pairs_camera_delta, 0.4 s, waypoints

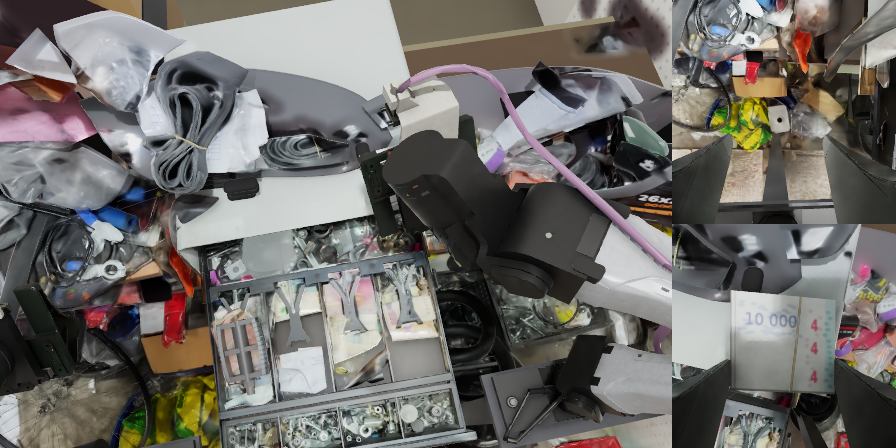R 85 -51 631, -26 -49 83, 93 -37 7, 75. L -326 117 582, -7 -43 90, 98 -19 -1, 68. Camera 1916, -4 -37 -93

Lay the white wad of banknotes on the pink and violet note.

R: position x=+2 y=+6 z=+13 rotation rx=-0.9 ry=+1.0 rz=-0.6 grip=-15 | L: position x=+0 y=+0 z=+0 rotation rx=-0.3 ry=+0.0 rz=+0.1 grip=+1
